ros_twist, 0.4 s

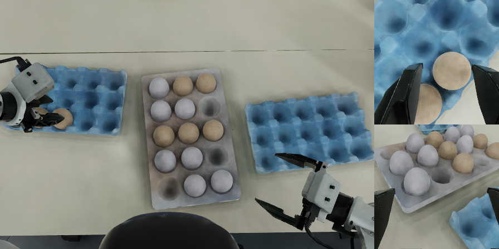R 199 -149 96, 45 85 -28, 89 -45 9, 82. L 337 261 68, 32 -43 -84, -80 -60 0, 42. Camera 65 -3 725, 35 0 -94, 1 -100 0

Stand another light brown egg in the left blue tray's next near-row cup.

right_twist: {linear: {x: 0.000, y: 0.000, z: 0.000}, angular: {x: 0.00, y: 0.00, z: 0.00}}
right_gripper: {position: 0.082}
left_twist: {linear: {x: -0.015, y: -0.085, z: 0.046}, angular: {x: 0.01, y: -0.01, z: -0.15}}
left_gripper: {position: 0.041}
